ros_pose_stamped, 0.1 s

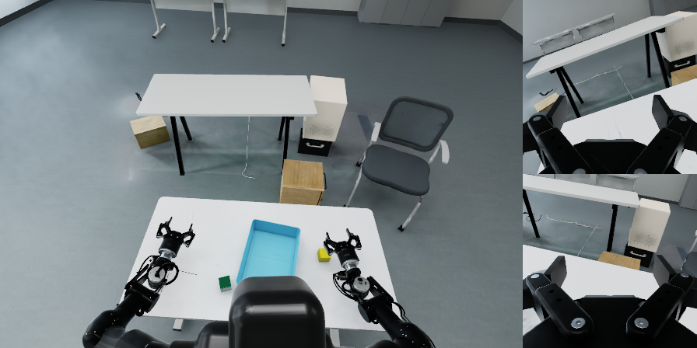R 527 -326 177, 98 15 -16, 17 -98 13, 88. L 531 363 200, 99 -11 -11, -14 -94 -30, 88. Camera -45 20 1207, 65 0 -76, 3 -100 3
right_pose: {position: {x: 0.5273, y: -0.3262, z: 0.1771}, orientation: {x: -0.753, y: -0.110, z: -0.648, w: 0.006}}
right_gripper: {position: 0.0882}
left_pose: {position: {x: 0.5310, y: 0.3631, z: 0.1997}, orientation: {x: -0.727, y: 0.155, z: -0.666, w: 0.066}}
left_gripper: {position: 0.0882}

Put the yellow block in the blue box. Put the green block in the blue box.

right_pose: {position: {x: 0.5191, y: -0.3215, z: 0.1672}, orientation: {x: -0.792, y: -0.102, z: -0.602, w: 0.007}}
left_pose: {position: {x: 0.5027, y: 0.3378, z: 0.1898}, orientation: {x: -0.753, y: 0.216, z: -0.621, w: 0.043}}
